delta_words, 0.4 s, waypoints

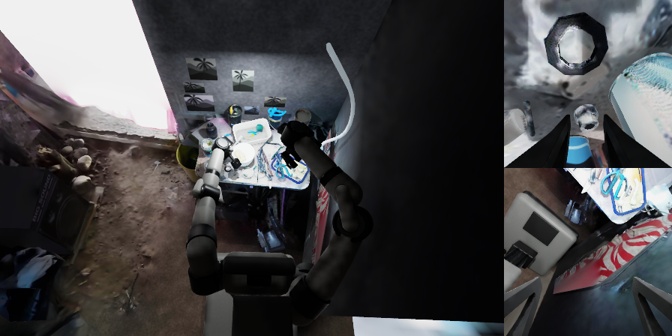R 189 894 497, -1 100 1, 76 0 65, 89. L -148 1272 691, -36 93 -5, -55 -26 -79, 31. Camera 1292, 2 89 46, 100 -2 0

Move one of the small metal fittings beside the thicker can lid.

L left 2 down 7 away 1 tipaway 0 open 1
